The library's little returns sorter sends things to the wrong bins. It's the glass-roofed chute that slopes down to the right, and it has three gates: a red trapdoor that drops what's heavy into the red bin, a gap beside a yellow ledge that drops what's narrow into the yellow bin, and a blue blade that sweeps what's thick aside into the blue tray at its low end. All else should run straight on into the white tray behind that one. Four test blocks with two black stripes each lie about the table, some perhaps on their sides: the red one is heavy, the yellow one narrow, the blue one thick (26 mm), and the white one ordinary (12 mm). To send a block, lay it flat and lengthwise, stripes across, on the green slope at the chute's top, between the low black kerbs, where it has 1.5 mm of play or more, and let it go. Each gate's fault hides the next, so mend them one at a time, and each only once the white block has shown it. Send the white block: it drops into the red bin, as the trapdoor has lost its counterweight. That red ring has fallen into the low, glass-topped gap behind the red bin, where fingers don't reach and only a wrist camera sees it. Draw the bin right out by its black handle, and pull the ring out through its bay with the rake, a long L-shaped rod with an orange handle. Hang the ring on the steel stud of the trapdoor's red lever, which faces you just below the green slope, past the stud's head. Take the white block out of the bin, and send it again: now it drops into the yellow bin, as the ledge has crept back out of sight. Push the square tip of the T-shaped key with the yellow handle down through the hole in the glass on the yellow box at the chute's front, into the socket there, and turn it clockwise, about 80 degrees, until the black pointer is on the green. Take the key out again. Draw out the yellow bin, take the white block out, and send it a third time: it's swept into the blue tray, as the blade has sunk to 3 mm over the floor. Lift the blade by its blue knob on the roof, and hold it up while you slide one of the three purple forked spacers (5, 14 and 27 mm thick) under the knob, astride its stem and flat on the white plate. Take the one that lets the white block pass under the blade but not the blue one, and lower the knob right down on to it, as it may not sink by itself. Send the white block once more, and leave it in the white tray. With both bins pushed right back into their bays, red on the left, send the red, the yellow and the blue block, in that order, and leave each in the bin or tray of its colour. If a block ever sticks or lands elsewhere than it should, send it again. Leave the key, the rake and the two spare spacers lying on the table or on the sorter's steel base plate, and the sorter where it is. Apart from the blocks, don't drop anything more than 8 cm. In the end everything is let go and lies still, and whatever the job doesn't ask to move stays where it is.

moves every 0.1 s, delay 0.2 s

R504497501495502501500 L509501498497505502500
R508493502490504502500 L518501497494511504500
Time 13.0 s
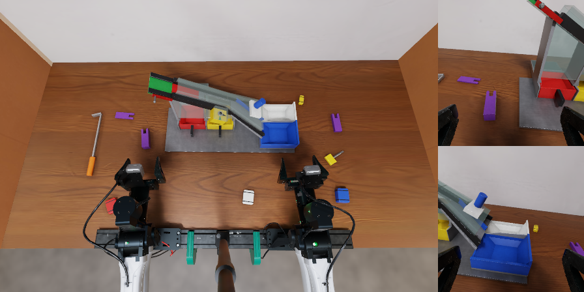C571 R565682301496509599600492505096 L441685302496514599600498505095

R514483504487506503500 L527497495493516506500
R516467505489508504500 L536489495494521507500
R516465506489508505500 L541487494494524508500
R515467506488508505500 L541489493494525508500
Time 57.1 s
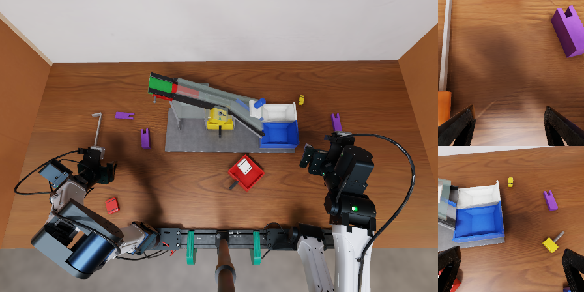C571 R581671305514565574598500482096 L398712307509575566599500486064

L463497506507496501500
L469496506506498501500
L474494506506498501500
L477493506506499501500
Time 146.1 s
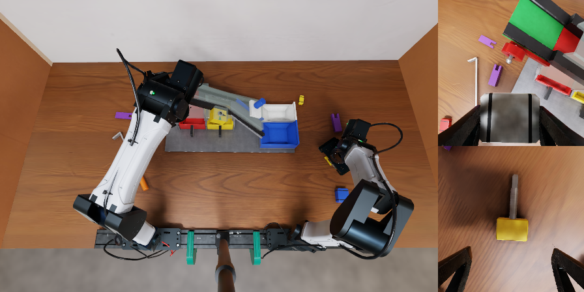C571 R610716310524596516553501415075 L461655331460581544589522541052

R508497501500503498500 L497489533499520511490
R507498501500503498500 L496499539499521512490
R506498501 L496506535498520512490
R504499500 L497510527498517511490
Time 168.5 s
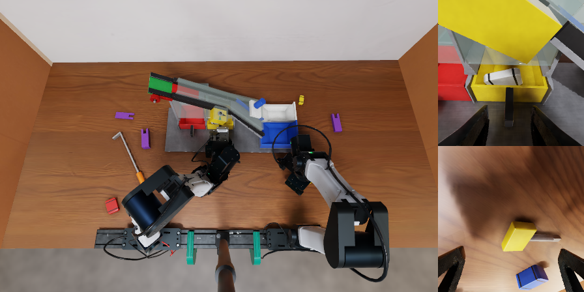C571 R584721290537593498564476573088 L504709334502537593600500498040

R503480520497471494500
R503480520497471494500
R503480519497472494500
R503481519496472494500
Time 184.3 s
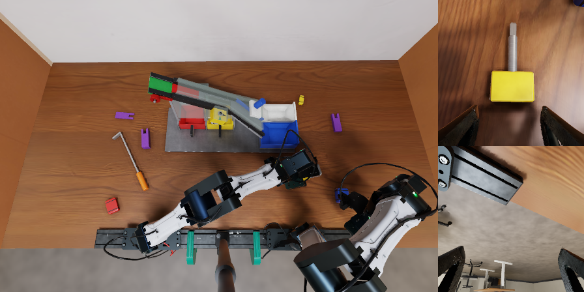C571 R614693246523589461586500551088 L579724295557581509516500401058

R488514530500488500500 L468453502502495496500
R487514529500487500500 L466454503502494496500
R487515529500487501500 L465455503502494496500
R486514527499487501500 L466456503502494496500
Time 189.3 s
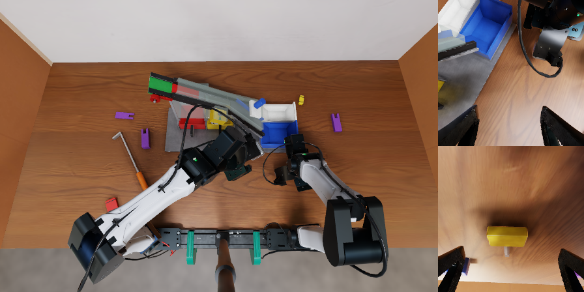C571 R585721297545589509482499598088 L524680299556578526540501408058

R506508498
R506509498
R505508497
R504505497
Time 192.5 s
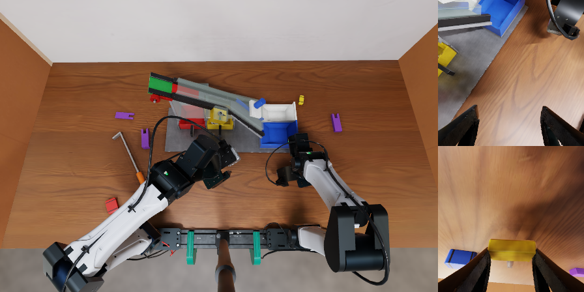C571 R585717295542590506485501599039 L507679294553579531549501413058

R484477518514507513490 L459503493499491500500
R488480517512506511490 L474500496500495499500
R486479518513507513490 L476500496500496499500
R483477518514507515490 L471503494499496500500
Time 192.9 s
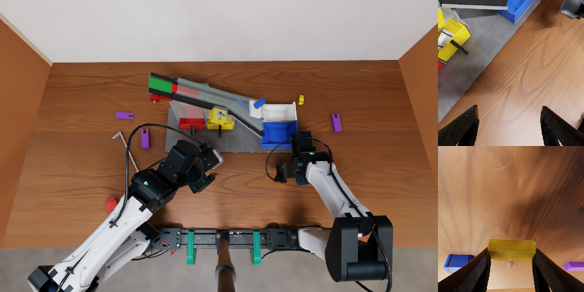C571 R582714297535593512489492599039 L495679293550579537558501418058

R483476518514507515490 L473503492499496500500
R480474520515508518490 L488499496
R478473520515509520490 L499501498
R474469522516509523490 L502503499497503499500
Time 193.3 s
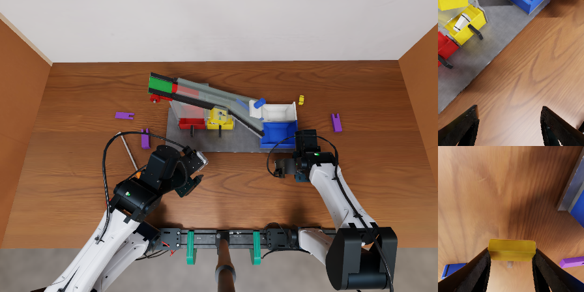C571 R579711300526595518497482598039 L485679291546579541564503423058

R472467524517509525490 L503503498497503499500
R471467523516508527490 L503503499498502499500
R471466523515508527490 L504502499498502499500
R469464525516507528490 L503502500
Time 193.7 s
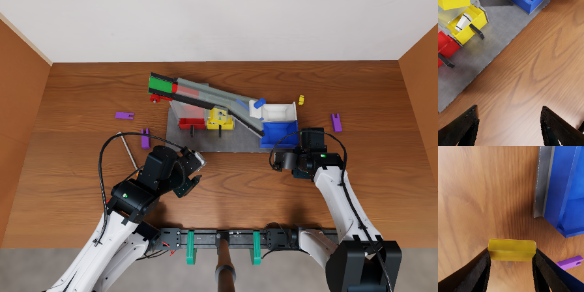C571 R573706304510596528510472595039 L484679291546579541563503423058

R469463526516506529490 L502502500
R468462524515505529490
R468461523514504530490
R467460523513503530490
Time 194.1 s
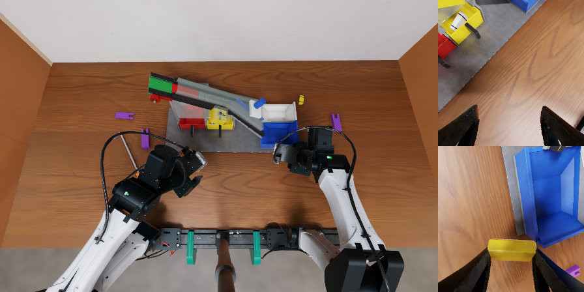C571 R567701309490592538525465590039 L485680290547579539562501422058

R467459523512502531490
R466458522511500531490
R466459521510499531490
R466460521509497532490
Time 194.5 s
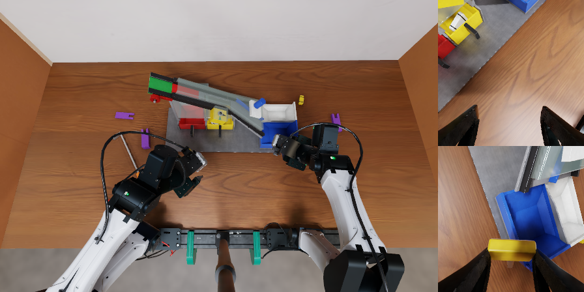C571 R560696314472584547536464586039 L485680290548579539562501422058

R466462519507496532490
R465464517504494532490
R465465515503492532490
R465465515502490531490
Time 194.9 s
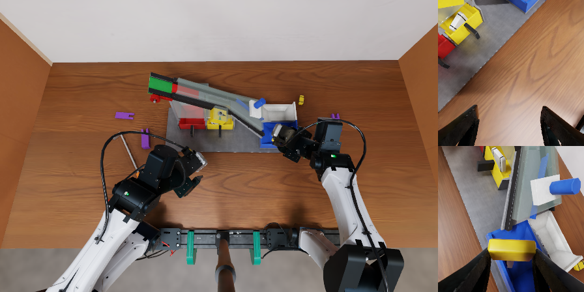C571 R551688322449566555546467582039 L485680290548579539562501422058

R464464514501488531490
R463463513500486530490
R463462512500484529490
R461463511499482528490
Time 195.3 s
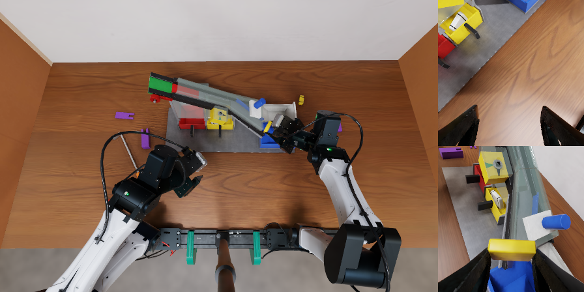C571 R544684328433550554549476584039 L485680290548579539562501422058

R461464509497480527490
R461466508495477525490
R462467507494476523490
R463468507494474520490
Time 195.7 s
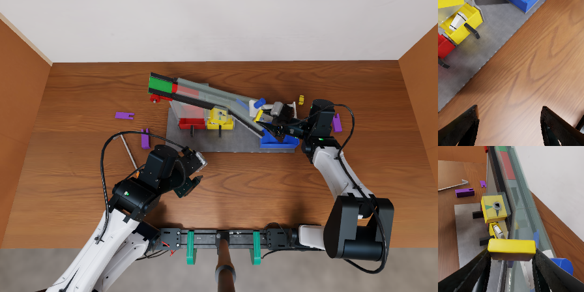C571 R534676336415527544542485590039 L485680290548579539562501422058

R465470504493474517490
R474475500494479513490
R477478498494480510490
R478481498494482508490
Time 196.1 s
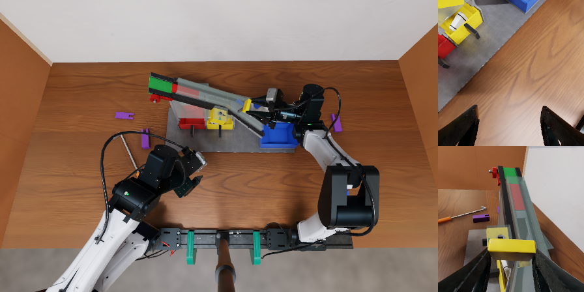C571 R525671342404511525525493597039 L485680290548579539562501422058

R478483500496483506490
R481489497495486504490
R485493496496489503490
R487494496498491502490
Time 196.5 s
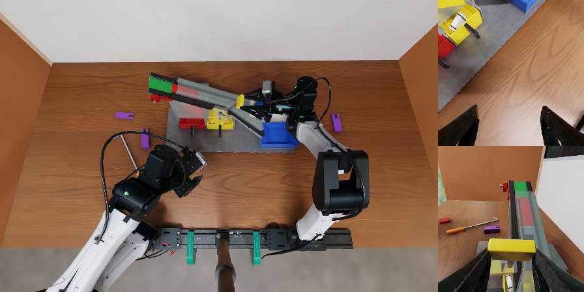C571 R520668344401504513513496599039 L485680290548579539562501422058

R489494497497492502490
R489494497499494501490
R490496497499495501490
R489498497500496501490
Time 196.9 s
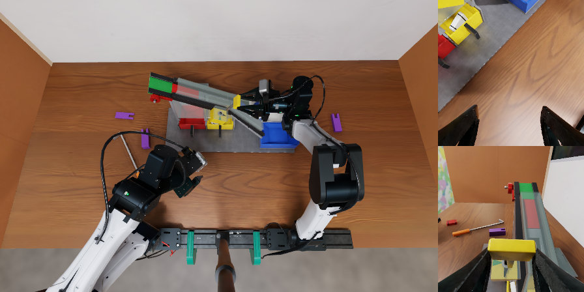C571 R517669344400502507507499600039 L485680290548579539562501422058

R491497497500496501490
R492498497498496500490
R493497497498496500490
R494496497500497500490
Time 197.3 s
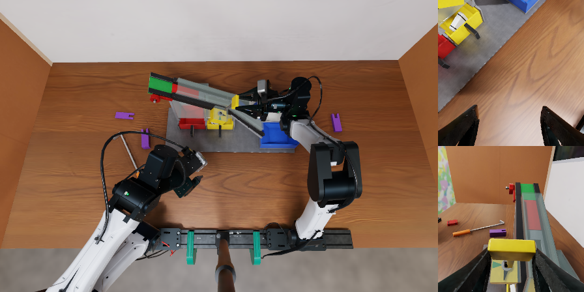C571 R516670344400502505505499600039 L485680290548579539562501422058

R494494497502497500490
R494494497502497500490
R494492498503497501490
R497492499503497501490
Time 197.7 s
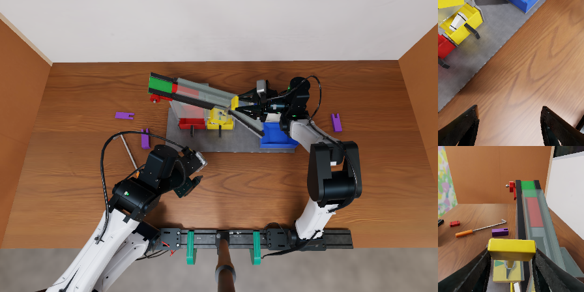C571 R516671344400502505505502600039 L485680290548579539562501422058

R499496499
hold
R500502500
hold
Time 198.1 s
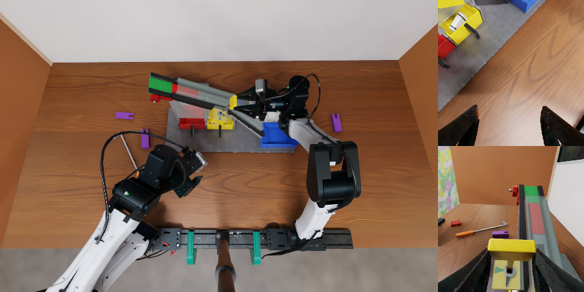C571 R514668343400501502502498600039 L485680290548579539562501422058

hold
hold
hold
hold
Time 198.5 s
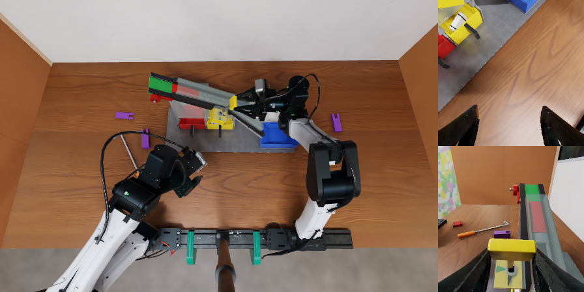C571 R514669343400501502502500600039 L485680290548579539562501422058

R500500501
R499501501
R499502501
R498502501
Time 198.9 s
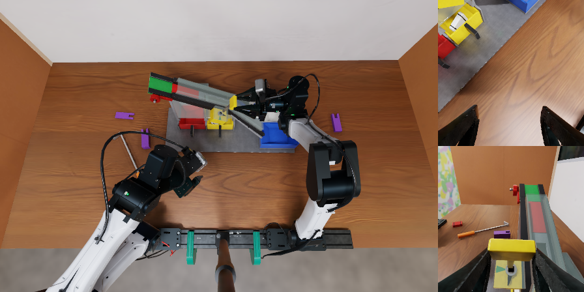C571 R514669343400501502502500600039 L485680290548579539562501422058

R498502501501501500490
R498502501
R499502501
R499502501
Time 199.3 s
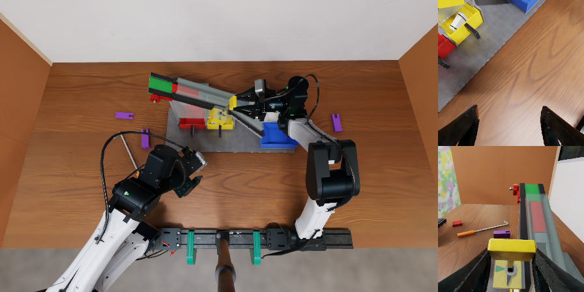C571 R514669343400501502502499600039 L485680290548579539562501422058

R499502501
R499502501
R499502501
R500502500
R500502500
R500502500
R500502500
R500502500
R500502499
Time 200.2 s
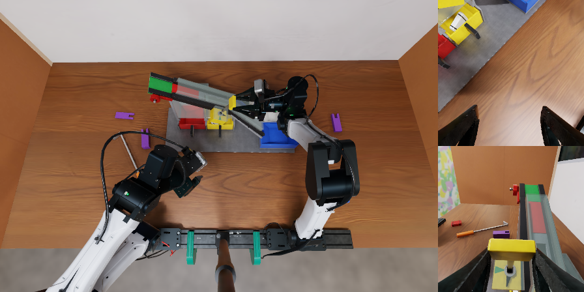C571 R514669343400501502502499600039 L485680291548579539562501422058

R500502499
R500502499
R500503499
R499504499
R499505500
R499505500
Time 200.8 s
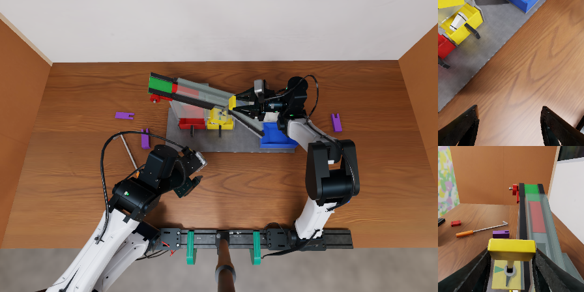C571 R514670343400501502502499600039 L485680291548579539562501422058

R499506501
R499505501
R499505501
R499505500
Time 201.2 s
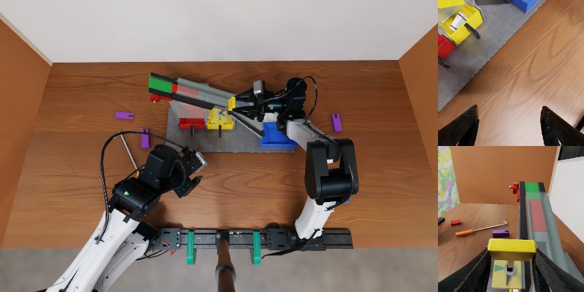C571 R513671343400501502502499600039 L485680291548579539562501422058

R499504500
R499503500
hold
hold
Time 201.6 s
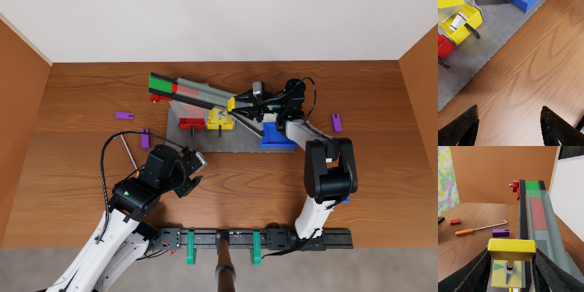C571 R513672343400501502502499600039 L485680291548579539562501422058

hold
R500502500
R499504500
R498505500
R497505500
R497505500
R497505500
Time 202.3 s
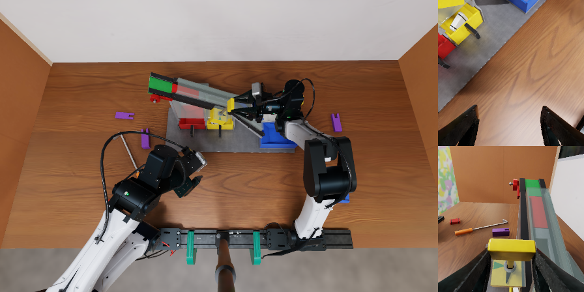C571 R513673343400501502502499600039 L485680291548579539562501422058

R497505501
R497505501
R498503501
hold
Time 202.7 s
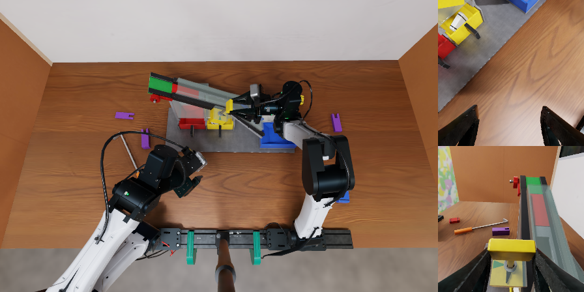C571 R511675343400501502502499600039 L485680291548579539562501422058

hold
hold
R500499500497505500490
R500499500494510500490
R500498500491515500490
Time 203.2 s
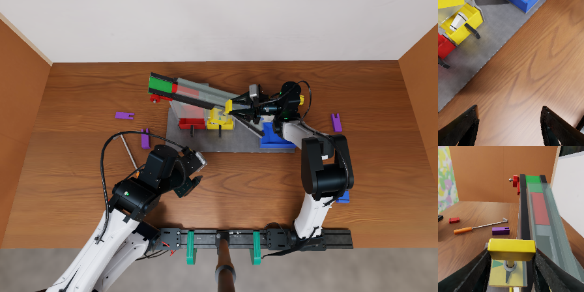C571 R511676343400501502502499600039 L485680291548579539562501422058

R501496501489518500490
R502497501488520500490
R502497502488521500490
R502497502489521501490
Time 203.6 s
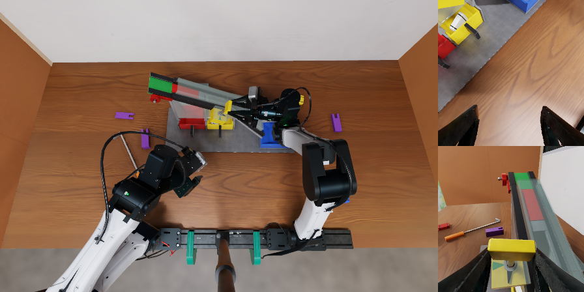C571 R511677343401502517517507598039 L485680291548579539562501422058

R502497502489521501490
R502497502488521501490
R502497502488521501490
R502497502488521501490
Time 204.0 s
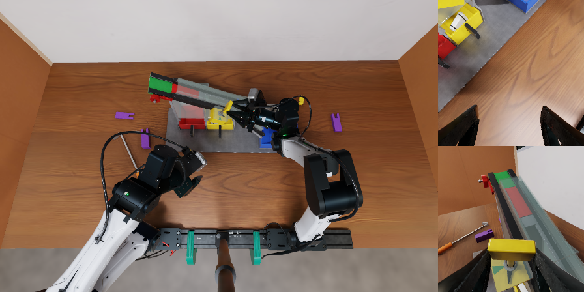C571 R511677343407505536537517591039 L485680291548579539562501422058

R503497501488522501490
R503497501489522501490
R503497502489522501490
R503498502489522501490
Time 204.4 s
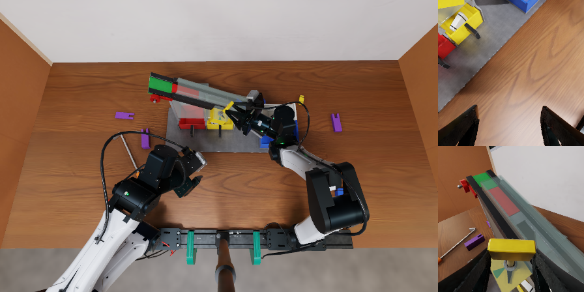C571 R510677343416510554555528579039 L485680291548579539562501422058

R503498501489522501490
R503498501489522501490
R503498501489522501490
R504498501489522501490
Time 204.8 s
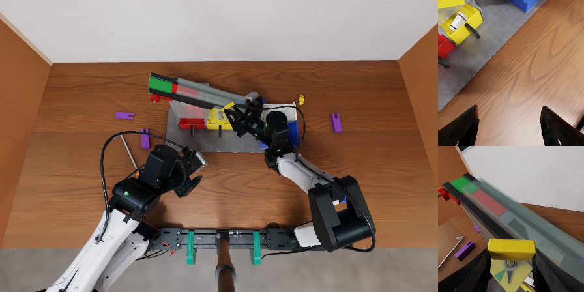C571 R510676343428517567568535565039 L485680291548579539562501422058

R504498502490523501490
R504497503490522501490
R504497503490522501490
R504497503490522501490
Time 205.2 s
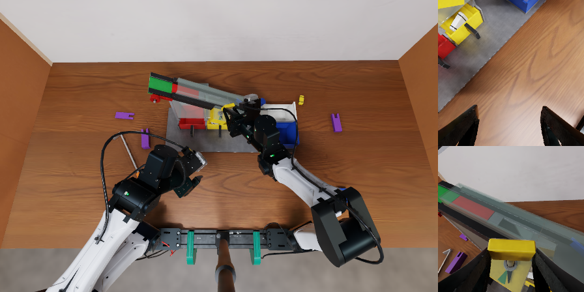C571 R510676343444525579580541544039 L485680291548579539562501422058

R504497502490522501490
R505497502491521501490
R505497502492520501490
R504497502495514501490
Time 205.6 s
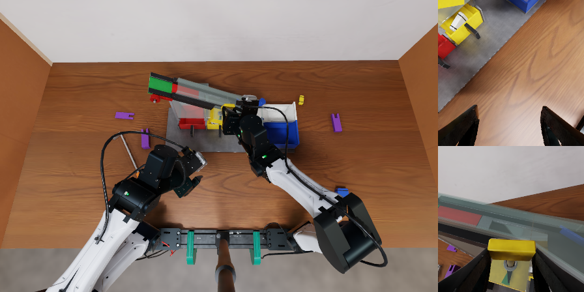C571 R510676343464536586587545518039 L485680291548579539562501422058

R504497502498508500490
R504498502499504500490
R504498502499503499490
R504498502499503499490
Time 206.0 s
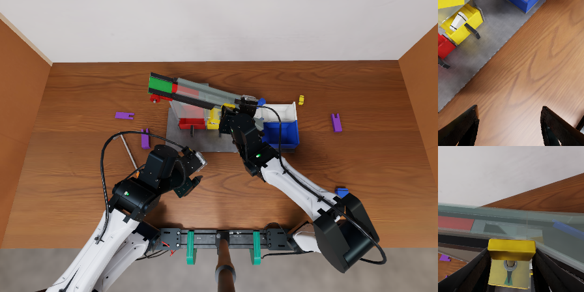C571 R510676343473540588588546506039 L485680291548579539562501422058

R504498502499503499490
R504498502
R503498501
R503498501
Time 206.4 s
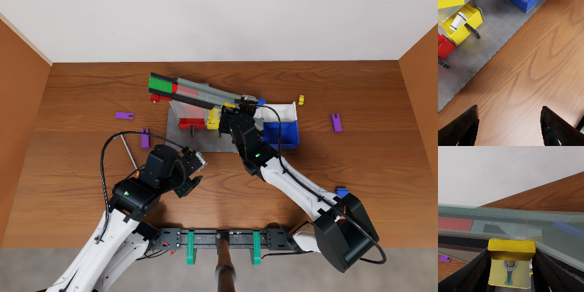C571 R510676343474541587588546504039 L485680291548579539562501422058

R503498501
R503498501
R503498501
R503498501
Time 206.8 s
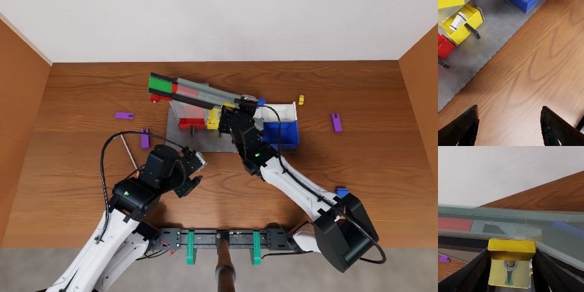C571 R510676343474542587589546504039 L485680291548579539562501422058

R502498501
R502498501
R502498500
R501499500
hold
R502499500
R502499501
R502499500
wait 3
R502496500502498500490
R504494500503496500490
R506491500503495500490
R508487500504494500490
R511481499503495500490
R513477499503496500490
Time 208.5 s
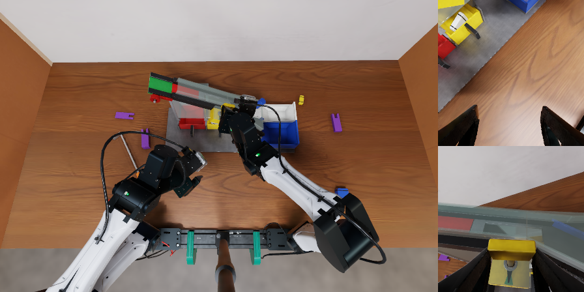C571 R510676343473541587589546505039 L485680291548579539562501422058

R514475500502497501490
R513474501502497501490
R508478501503497501490
R497478502504495503490
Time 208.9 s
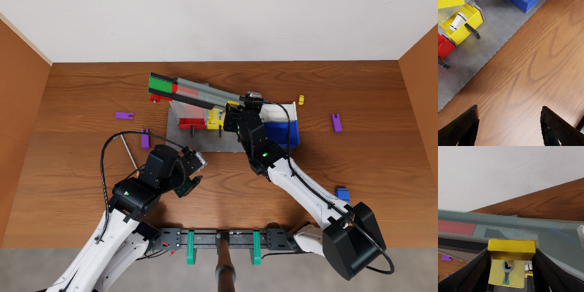C571 R513672342473540587589545507039 L485680291548579539562501422058

R491478500505494505490
R491477501505494506490
R490476501505494506490
R490477501505494506490
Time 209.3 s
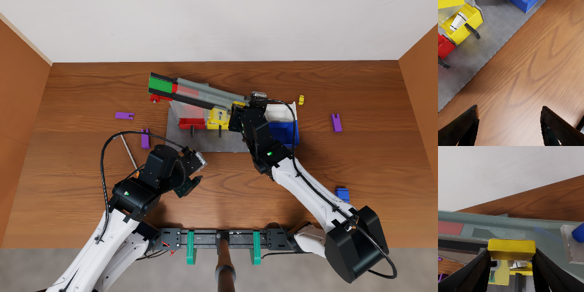C571 R518672342477544587591541504039 L485680291548579539562501422058

R490479501504494506490
R491485500503495504490
R493493499501496503490
R496499499
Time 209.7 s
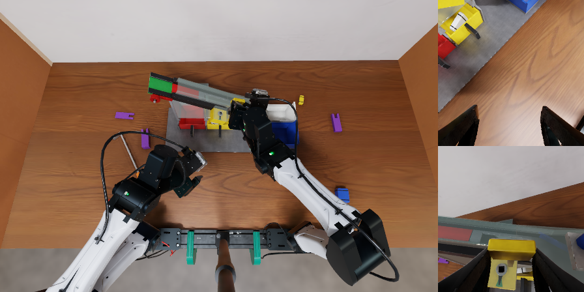C571 R517667343474540588590544507039 L485680291548579539562501422058

R498500499
hold
hold
hold
